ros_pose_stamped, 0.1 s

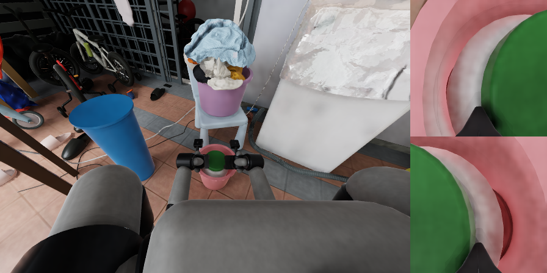R 475 -64 199, 53 23 -82, 13 -97 -19, 0. L 475 70 204, 53 -26 -81, -14 -97 22, 0. Base. Camera 62 59 835, 69 0 -73, 1 -100 0
right_pose: {position: {x: 0.4751, y: -0.0645, z: 0.1988}, orientation: {x: -0.953, y: -0.038, z: -0.280, w: 0.112}}
right_gripper: {position: 0.0000}
left_pose: {position: {x: 0.4755, y: 0.0695, z: 0.2042}, orientation: {x: 0.949, y: -0.037, z: 0.285, w: 0.126}}
left_gripper: {position: 0.0000}
base: {forward: 0.0000, left: 0.0000, turn_left: 0.000}

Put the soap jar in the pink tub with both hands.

right_pose: {position: {x: 0.4778, y: -0.0494, z: 0.2029}, orientation: {x: -0.947, y: -0.046, z: -0.287, w: 0.133}}
left_pose: {position: {x: 0.4756, y: 0.0628, z: 0.2026}, orientation: {x: 0.948, y: -0.039, z: 0.286, w: 0.135}}
base: {forward: 0.0001, left: 0.0001, turn_left: 0.000}
